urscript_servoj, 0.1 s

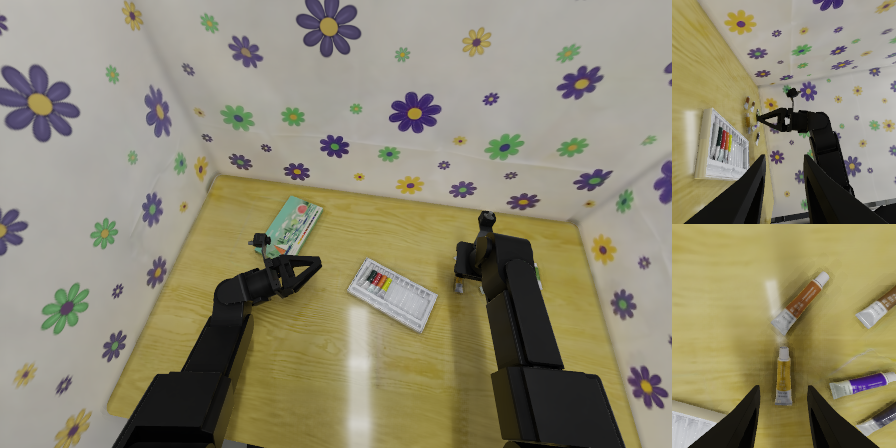R joints -1 4 -6 -85 -4 -7 74, 468 -270 53, 21 -4 -98, -23 -97 -1, 36. L joints 2 -3 -1 54 94 -44 -69, 457 66 115, 37 -93 7, -16 1 99, 29. Torso joints 0. Base. Camera 214 28 678, 51 -1 -86, 0 -100 1
servoj([-0.0197, 0.0631, -0.0994, -1.4748, -0.0764, -0.1234, 1.2862]) # right
rq_move(164) # right
servoj([0.0327, -0.0518, -0.0212, 0.9364, 1.6488, -0.7645, -1.2127]) # left
rq_move(181) # left
set_torso([0.000])
set_base([0.000, 0.000, 0.0000])

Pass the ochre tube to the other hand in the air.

servoj([-0.0211, 0.0631, -0.0993, -1.4650, -0.0764, -0.1234, 1.2762]) # right
servoj([0.0350, -0.0518, -0.0223, 0.9345, 1.6488, -0.7645, -1.2127]) # left
rq_move(180) # left
set_base([0.000, 0.000, -0.0002])
